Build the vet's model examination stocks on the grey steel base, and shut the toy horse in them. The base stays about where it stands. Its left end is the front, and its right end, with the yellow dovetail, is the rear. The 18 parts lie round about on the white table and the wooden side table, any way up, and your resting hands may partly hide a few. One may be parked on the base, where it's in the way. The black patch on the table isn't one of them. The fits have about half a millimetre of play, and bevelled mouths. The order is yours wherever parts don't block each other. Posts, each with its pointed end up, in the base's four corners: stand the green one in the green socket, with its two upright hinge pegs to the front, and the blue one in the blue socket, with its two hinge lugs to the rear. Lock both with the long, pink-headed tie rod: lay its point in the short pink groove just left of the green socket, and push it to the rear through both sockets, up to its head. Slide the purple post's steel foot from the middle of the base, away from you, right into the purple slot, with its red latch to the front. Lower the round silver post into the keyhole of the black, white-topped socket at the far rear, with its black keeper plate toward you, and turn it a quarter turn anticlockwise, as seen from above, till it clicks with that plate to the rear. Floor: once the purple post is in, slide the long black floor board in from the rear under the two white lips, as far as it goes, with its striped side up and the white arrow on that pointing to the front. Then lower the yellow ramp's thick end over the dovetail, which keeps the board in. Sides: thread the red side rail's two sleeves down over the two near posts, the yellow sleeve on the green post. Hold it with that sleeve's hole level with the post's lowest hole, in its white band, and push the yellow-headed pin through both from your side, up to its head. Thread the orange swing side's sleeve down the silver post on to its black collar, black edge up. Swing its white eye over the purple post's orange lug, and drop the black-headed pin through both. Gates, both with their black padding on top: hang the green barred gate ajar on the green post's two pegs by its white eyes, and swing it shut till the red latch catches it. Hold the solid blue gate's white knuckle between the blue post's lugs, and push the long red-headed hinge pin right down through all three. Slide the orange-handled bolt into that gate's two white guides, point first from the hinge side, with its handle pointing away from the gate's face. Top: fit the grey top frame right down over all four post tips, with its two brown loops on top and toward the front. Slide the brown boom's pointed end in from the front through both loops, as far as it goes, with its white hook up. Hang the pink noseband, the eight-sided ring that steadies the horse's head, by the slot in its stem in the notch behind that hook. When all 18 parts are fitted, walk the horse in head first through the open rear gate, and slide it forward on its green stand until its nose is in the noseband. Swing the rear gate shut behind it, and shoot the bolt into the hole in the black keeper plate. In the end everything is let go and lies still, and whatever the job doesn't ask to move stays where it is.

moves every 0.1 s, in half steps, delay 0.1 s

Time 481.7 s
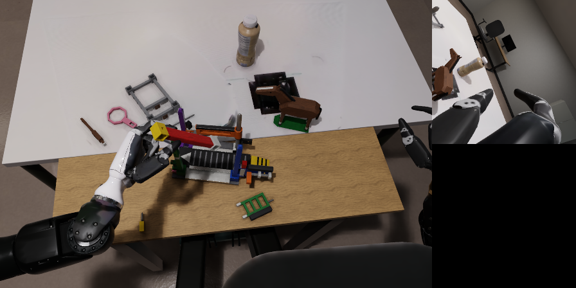C563 R592639333440503580533410528026e623685236 L479632317594487533468509594021e394635256

L499488516475492480490
L497488516476492478490
L499490514476494478490
L499490512476494478490
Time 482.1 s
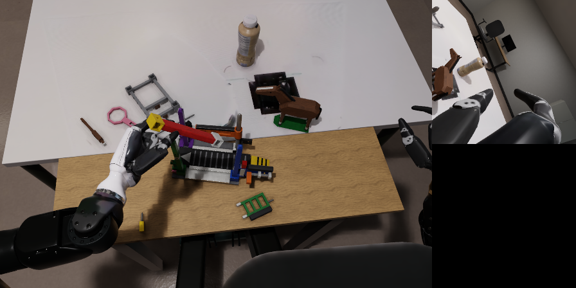C563 R592639333440503580533410528026e623685236 L478632321588481543466536587021e396634259

L499492512476494478490
L501494510476494478490
L503500510473494480490
L505502508473494480490
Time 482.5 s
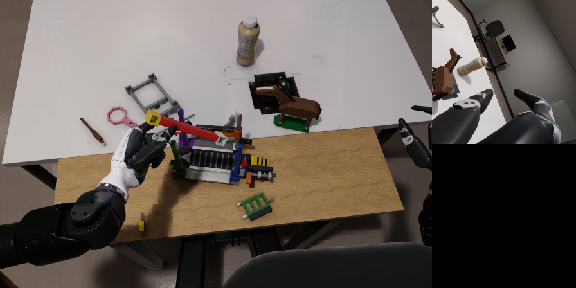C563 R592639333440503580533410528026e623685236 L478633322584478550469556577021e397633262

L505504508474496478490
L507510509474496478490
L507514511473494480490e507486513
L509518509473496480490e509486513
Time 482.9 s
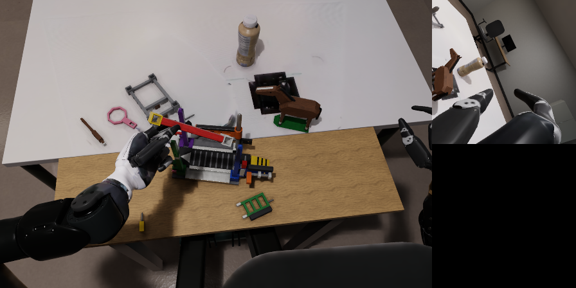C563 R592639333440503580533410528026e623685236 L479636323578477558476575562021e398632264

L509520509473496480490
L511524511474496478490
L513528511472498478490
L511534511472498476490
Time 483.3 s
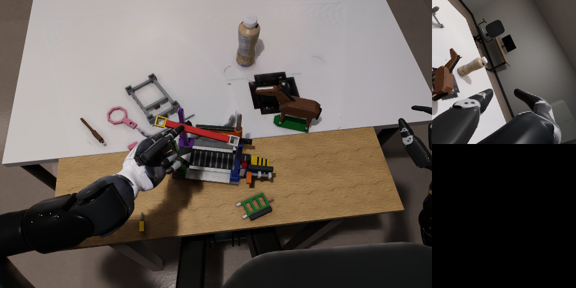C563 R592639333440503580533410528026e623685236 L482642325574479564489590542021e400633266

L509536513474496476490
L509542515472494476490e508518507
L507546517474494476490e508522505
L503544516479494480490
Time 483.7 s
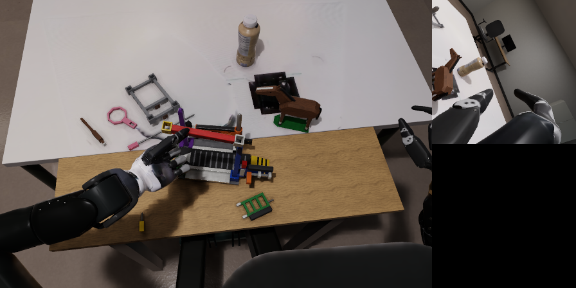C563 R592639333440503580533410528026e623685236 L483649327569480570503597525021e401637267

L499538512483494485490
L497530510487494487490
L497524510491494489490
L497522508493496491490
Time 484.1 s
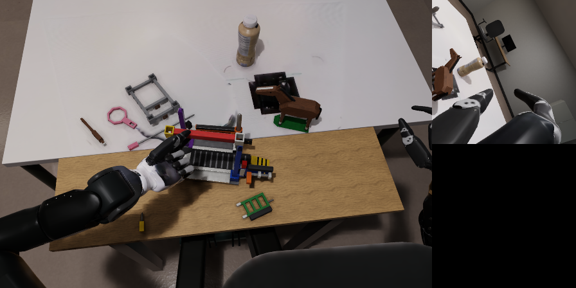C563 R592639333440503580533410528026e623685236 L483655329565480574510598517021e402641267

L500518506492496493490
L498516506492496493490
L500516506494498494490e504530494
L498516506494498494490e504532494
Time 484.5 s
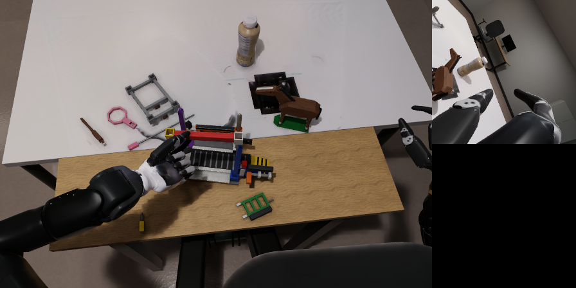C563 R592639333440503580533410528026e623685236 L483657330563481576514598514021e403644266

L500518502494498494490
L500512502
L500506500
hold
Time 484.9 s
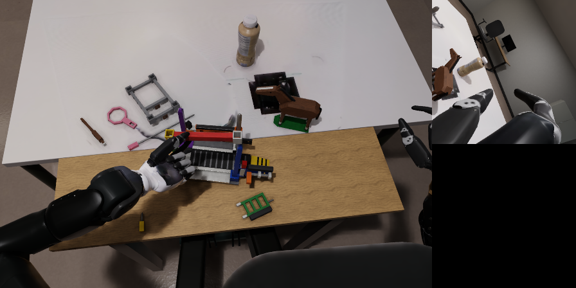C563 R592639333440503580533410528026e623685236 L483660330561481577516598511021e403647266

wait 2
L500506502494500502490
L500512502490500505490
L502510502490500505490
L504502502
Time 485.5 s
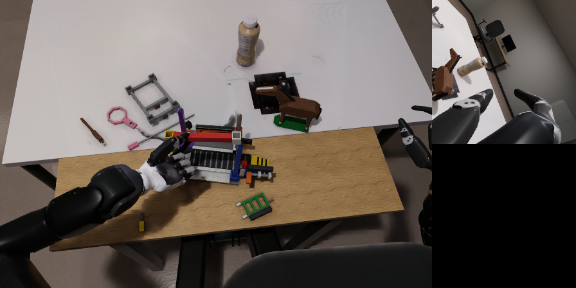C563 R592639333440503580533410528026e623685236 L483661330561487578514599506021e403646266

L502500502
hold
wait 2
L500496498498502502490
L500488498496502502490
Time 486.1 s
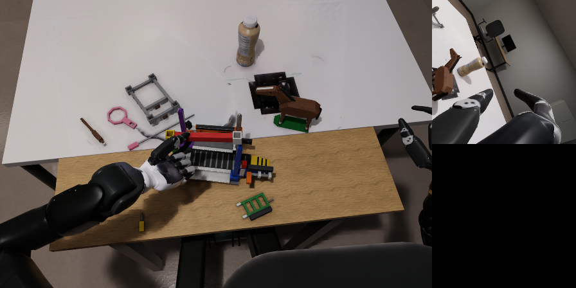C563 R592639333440503580533410528026e623685236 L483661330562488578514599504021e404646267

L498484500
L498492502
L498504500
L498510500
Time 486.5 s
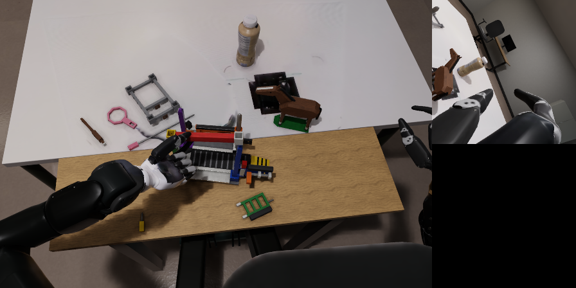C563 R592639333440503580533410528026e623685236 L483660330563489577514599503021e404645268

L498512500
L498510500
L498504500
hold
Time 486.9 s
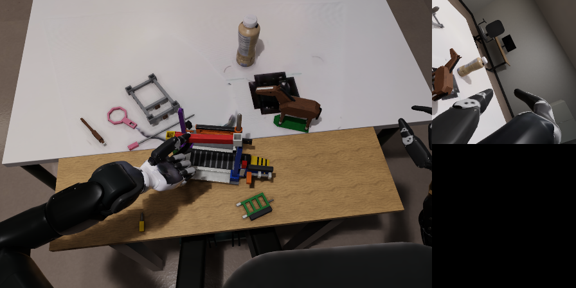C563 R592639333440503580533410528026e623685236 L483662330562490577513599503021e404645267

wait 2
L498500502496500500490
L498500502492498501490
L498502502
L500500502
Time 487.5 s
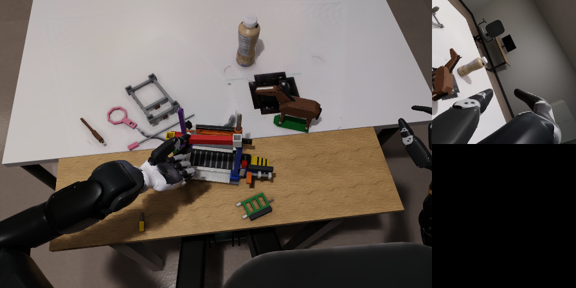C563 R592639333440503580533410528026e623685236 L483662330562492578513599500021e404645267

L500506502
L500508502
L498508502
L498510500
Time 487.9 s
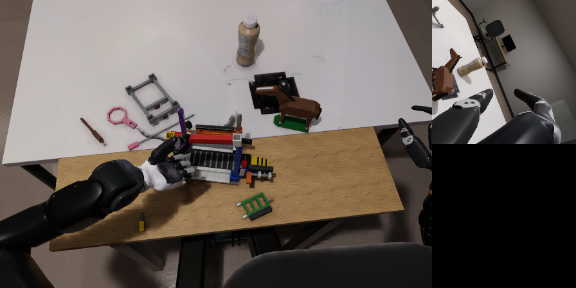C563 R592639333440503580533410528026e623685236 L483663330562492578512599500021e404645268

L500508500
L500508500
L504506500
L506504500
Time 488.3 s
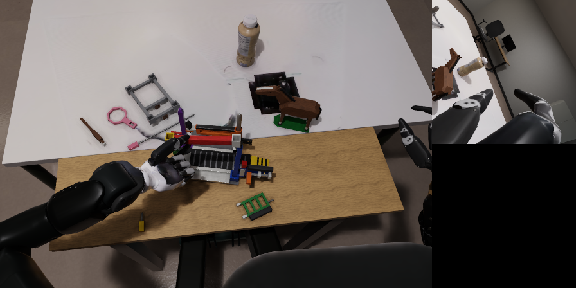C563 R592639333440503580533410528026e623685236 L482664330562492578512599500021e404646267

L508502499
L508500501
L508502501
L508500501
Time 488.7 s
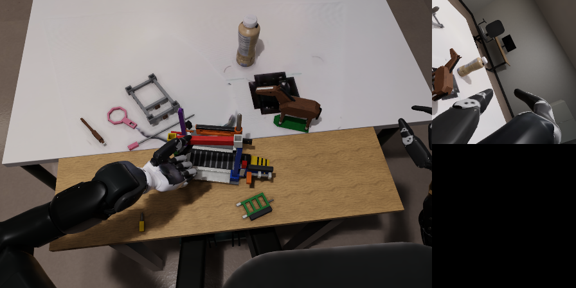C563 R592639333440503580533410528026e623685236 L484664330562492578513599500021e405646268

L504502500500500504490
L500506500499500508490
L496506500501500510490
L498506500501500510490
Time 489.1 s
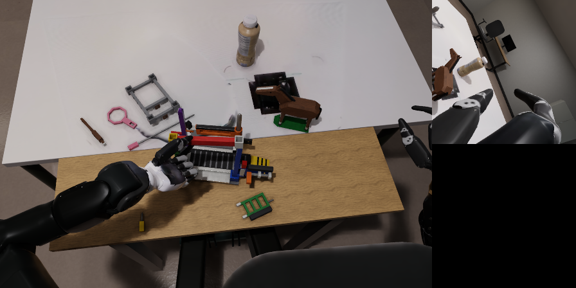C563 R592639333440503580533410528026e623685236 L484665330562495578508600501021e406646269

L498506500499502508490
L498506502498504504490
L500508500498506502490
L498508502498506500490
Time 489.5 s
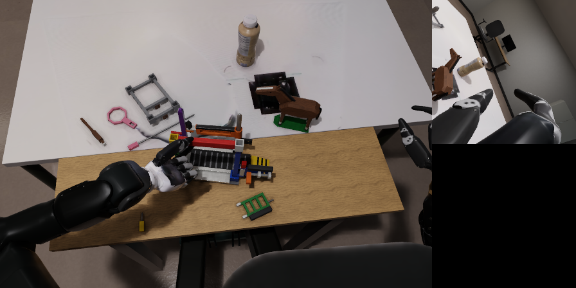C563 R592639333440503580533410528026e623685236 L484666330566496575505600500021e406644269

L498508502e494486498
L496510502e494486500
L496510502
L496514500
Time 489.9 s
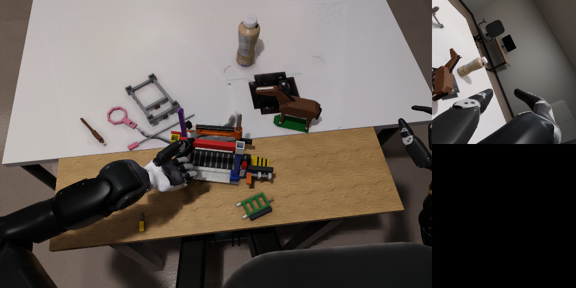C563 R592639333440503580533410528026e623685236 L485667330567496574506600501021e405644269

L496520500
L496524500
L496522498
L496522498
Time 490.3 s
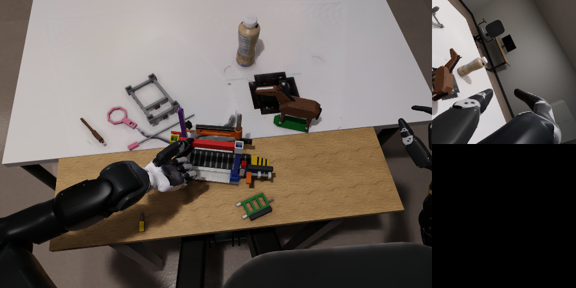C563 R592639333440503580533410528026e623685236 L484669331566495575506600502021e405644269

L498524498
L500526496
L500526496
L498528496
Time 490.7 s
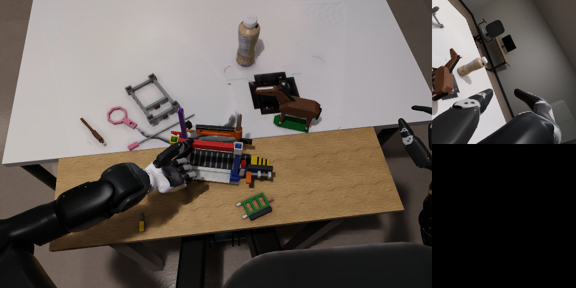C563 R592639333440503580533410528027e623685236 L484671331566494575506600503021e405646268

L498530496
L498530496
L498530496
L498522496
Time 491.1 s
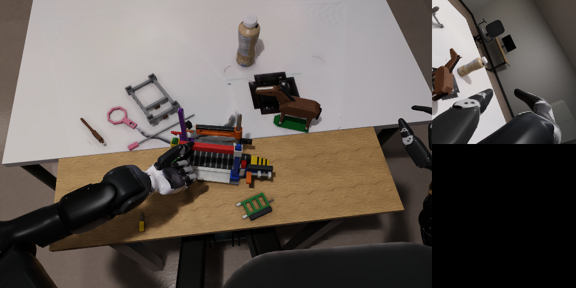C563 R592639333440503580533410528027e623685236 L484675331566495575506600502021e405648268

L498522496
L498522496
L500526496
L500526496
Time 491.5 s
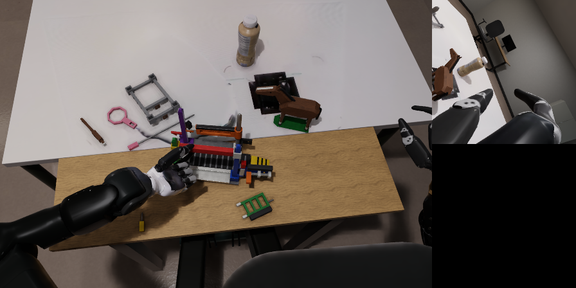C563 R592639333440503580533410528027e623685236 L484677331566495575506600502021e406649268

L500520496
L500518496
L498520498
L500524498
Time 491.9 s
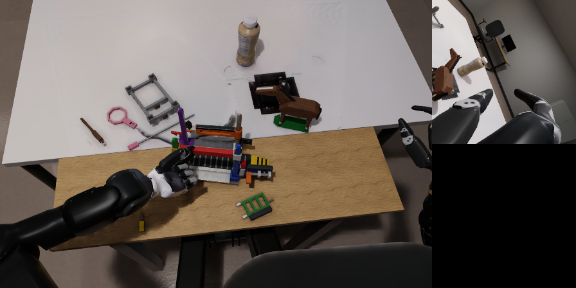C563 R592639333440503580533410528027e623685236 L484679331566495575506600501021e406650267

L500524498
L500518496
L498518496e502518494
L498520498
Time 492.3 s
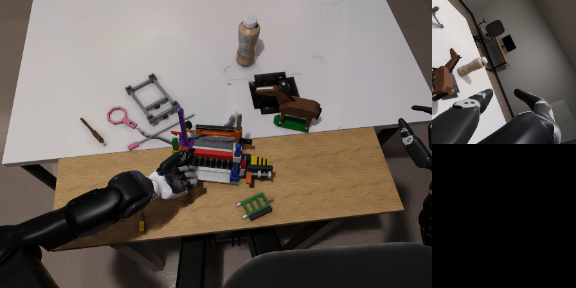C563 R592639333440503580533410528027e623685236 L484682331566495575505600501021e406652267

L500524498
L500518498
L500514498
L498514498
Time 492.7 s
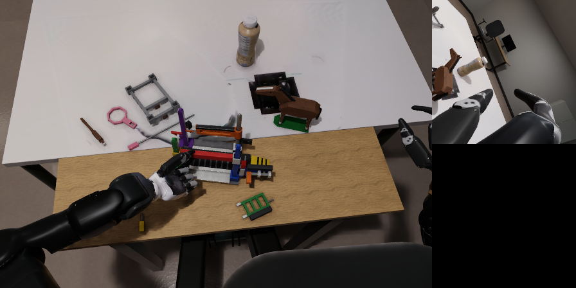C563 R592639333440503580533410528027e623685236 L484685331566496575505600501021e407654266

L498514498
L500512498
L500510498
L500508498
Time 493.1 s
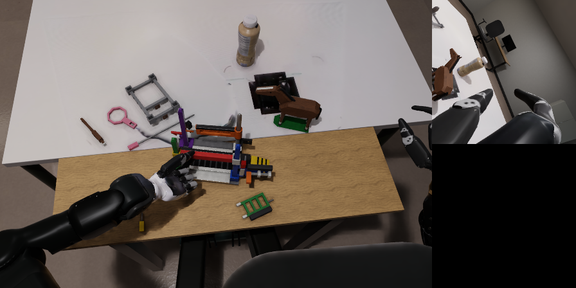C563 R592639333440503580533410528027e623685236 L484686331566496575505600501021e407655266

L500508498
L498506498
L500506498
L500504498
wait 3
R504476494501494514518
R509452489502488528518
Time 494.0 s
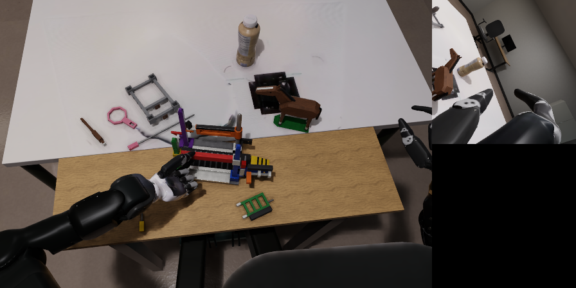C563 R593637332438499578538412529036e623685237 L484686331566496575505600500021e407655266

R505444486502484530510
R499446486502482530500
R493456487502482530500
R487464487502482530500
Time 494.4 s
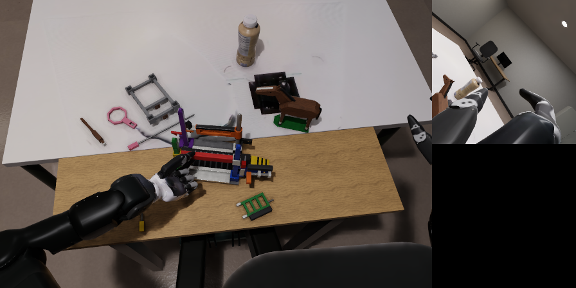C563 R593627330431484570553422534040e622687239 L484686331566496575505600500021e407655266

R481476488499482532500
R477482490498482532500
R473492492496482532500
R468498494496482532500
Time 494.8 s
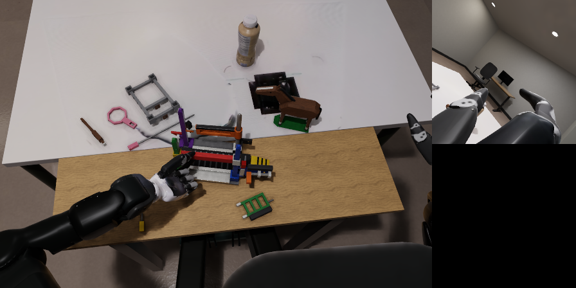C563 R588625328427471562563436544041e617690241 L484686331566496575505600500021e407655266

R464508495493482534500e471520506
R458516495493482534500e472520504
R450524494492482531500
R444530496490482531500
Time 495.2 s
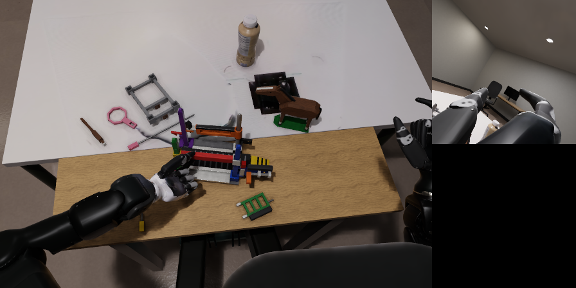C563 R580628327428458555569454555041e609694241 L484686331566496575505600500021e407655266

R438534493487482533500
R435536491487484535500e446528492
R435536489487484535500e451524490
R435536487488484531500
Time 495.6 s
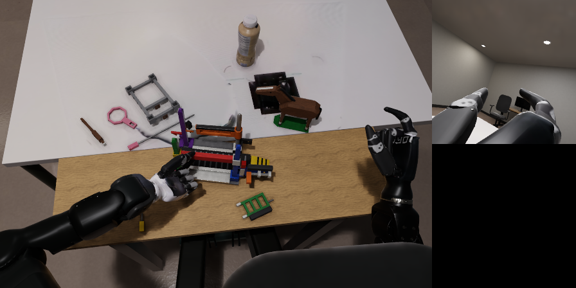C563 R569633325432448552571473565041e600700240 L484686331566496575505600500021e407655266

R439534487485484533500
R443534488481484535500
R447536488479486532500e465514487
R449534488480486530500e479508490
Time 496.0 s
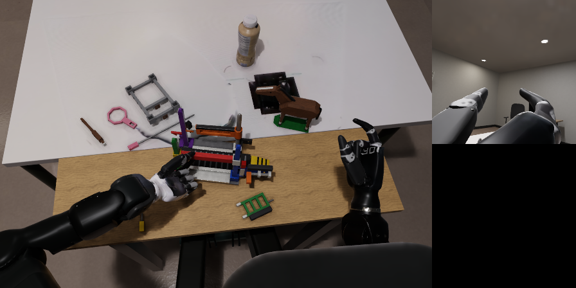C563 R557641323441439553567500574041e589704238 L484686331566496575505600500021e407655266

R451534488480484527500
R457532489480486527500
R459536489476486526500e479506490
R459538491474486526500e490502495
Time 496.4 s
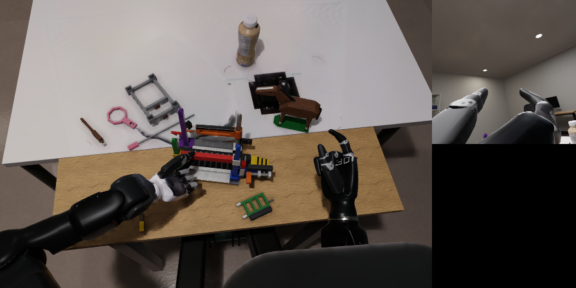C563 R549648321447437557557524579041e584705235 L484686331566496575505600500021e407655266

R463534489476486522500
R465534489476486522500
R465538487474486522500
R467540487472484522500e493502491
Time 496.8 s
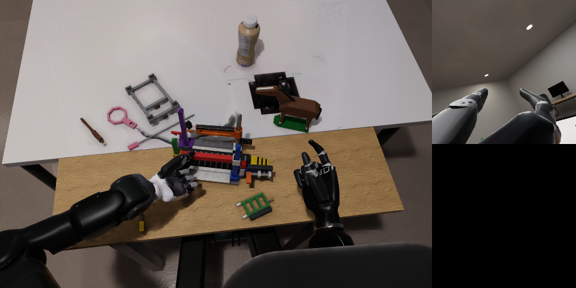C563 R542655320450440563543546578041e582706234 L484686331566496575505600500021e407655266

R467540487472484522500e500500496
R467536487475484518500
R461532491477482518500
R456530493477480518500
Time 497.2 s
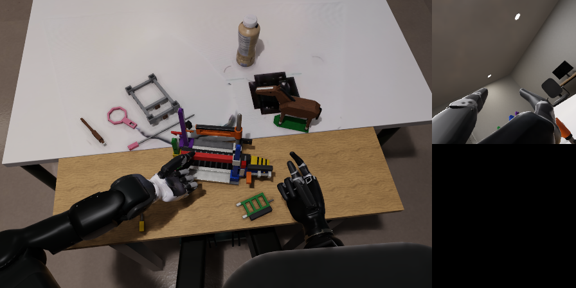C563 R536661318450445567528563573041e580707233 L484686331566496575505600500021e407655266

R446528496477478518500
R442526497479478518500
R436524501479478516500e498496532
R434524503477476516500e501494540
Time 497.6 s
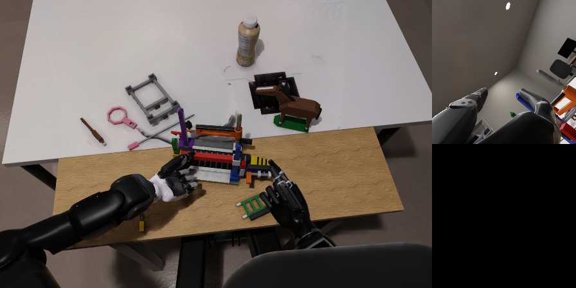C563 R525667317448449568507577563041e577707235 L484686331566496575505600500021e407655266

R431522507479474512500
R435524511479478510500
R457514509487488507500
R455514509486488505500e497490538
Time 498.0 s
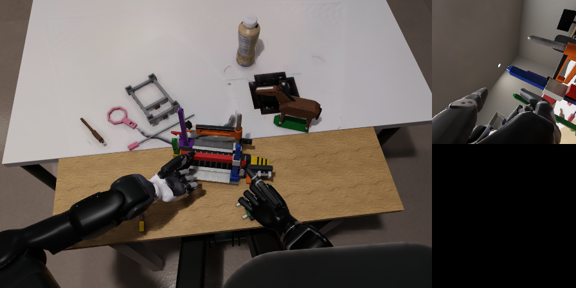C563 R513672318441454566493585553041e575705242 L484686331566496575505600500021e407655266

R443526510477482506500e500486550
R457518511484486501500
R469522518484492497495
R465528517480490498495
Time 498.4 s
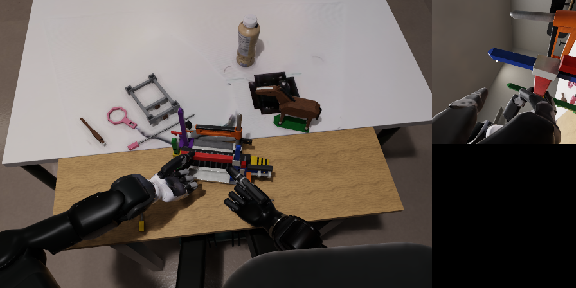C563 R505677319436462566486591539041e574704248 L484686331566496575505600500021e407655266

R464528519480490498500e500482548
R479512514490496499500e513484541
R489512515494498496500
R493518517490500493500
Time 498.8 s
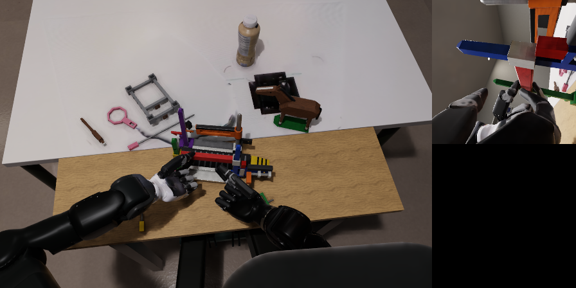C563 R499682322433470568485595527041e574701256 L484686330566496575505600500021e407655266

R493518517490500495500e515480541
R495512516494498494500
R497510514494500496500
R495510512494500496500
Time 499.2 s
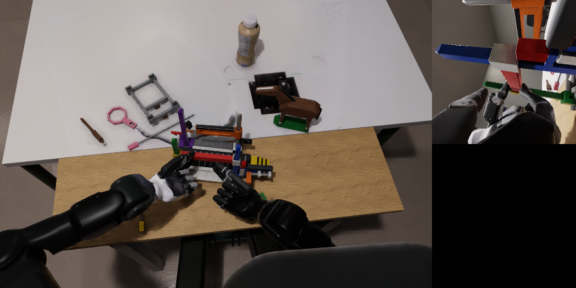C563 R498685324432475569487597522041e576699260 L484686330566496575505600500021e407655266

R495512512494500496500
R497512512494500496500
R497510510
R500506506
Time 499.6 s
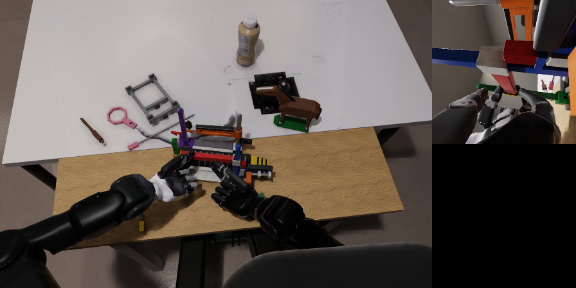C563 R497687326432479570489598519041e576697263 L484686330566496575505600500021e407655266

hold
hold
hold
R491500509
R485498515498500500500
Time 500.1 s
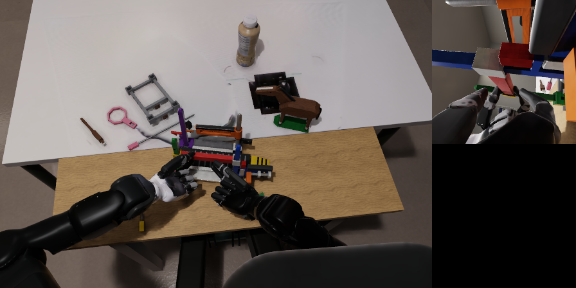C563 R497688327432480570491598518041e576696265 L484686330566496575505600500021e407655266

R483496515
R487494509
R489494507
R489494509e497490518
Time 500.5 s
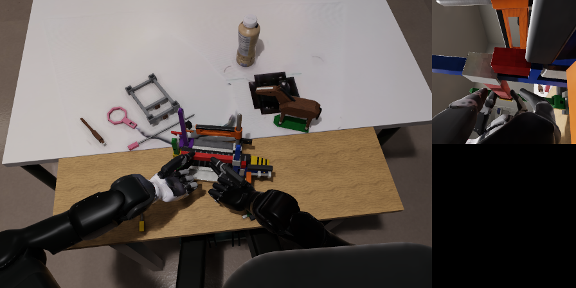C563 R495688329431481570491598518041e575695267 L484686330566496575505600500021e407655266

R487494511e496488520
R489494509
R493494510
R491496507
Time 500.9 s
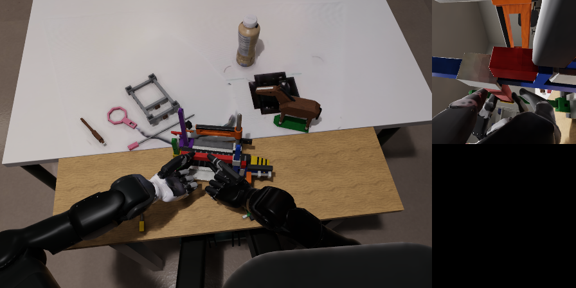C563 R493687331432481570491598518041e574694269 L484686330566496575505600500021e407655266

R494496506500500500461
R496496502500500500461
R498500500498500500482
R498502498498500500482
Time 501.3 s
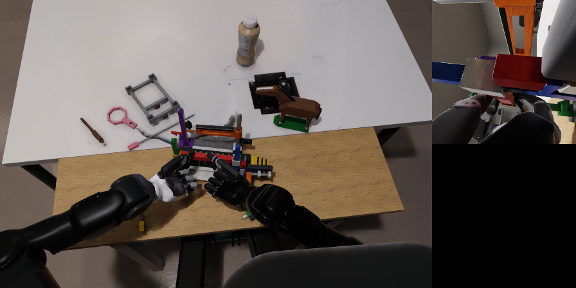C563 R493686332432480570490598518022e574693270 L484687331566497575505600500021e407655266

R498502498498500500482
hold
hold
hold
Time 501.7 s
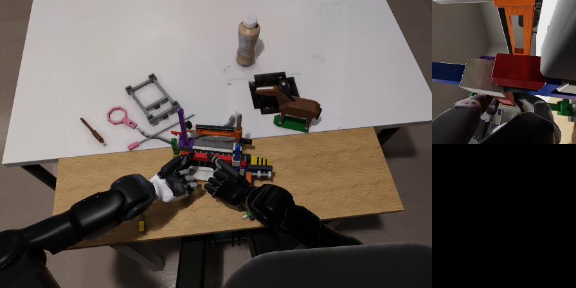C563 R493687332432480570490598518022e573693270 L484687330566497575505600500021e407655266

hold
L498500500500500500525
L498500500500500500525
L500500502500500500516
L500500500500500500505
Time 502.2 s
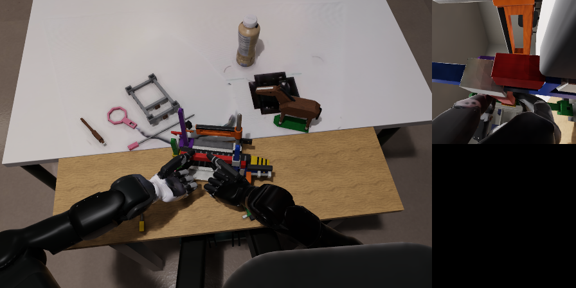C563 R492687332432481570490598518022e573693270 L484687330566497575505600500035e407655266

hold
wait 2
L497500488
L496500476
L494500473
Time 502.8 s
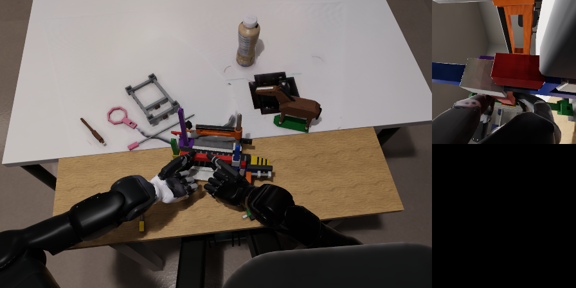C563 R492687331432481570490598518022e573693270 L484686328567496575506600500035e406655265

L493502483
L493502487
L493502485
L493502483
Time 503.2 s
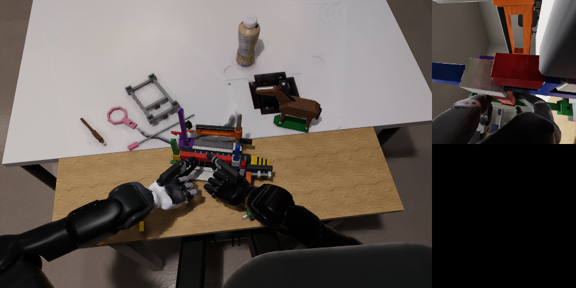C563 R492687331432481570490598518022e573693270 L484686325566496575506600500035e405655263

L493504483
L493504485
L493504487
L495502492
